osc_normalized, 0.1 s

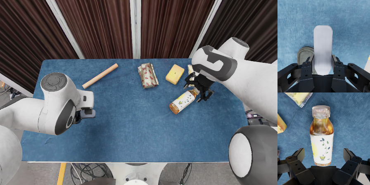R 540 -253 98, -25 28 -93, -76 -65 0, 82. L 393 285 139, -1 12 -99, -99 -15 -1, 35. Camera 199 -8 883, 39 3 -92, 6 -100 -1

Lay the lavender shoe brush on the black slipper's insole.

[0.000, 0.000, 0.000, 0.000, 0.000, 0.000, -0.93, 0.031, 0.084, -0.004, 0.009, 0.002, -0.007, 1.00]
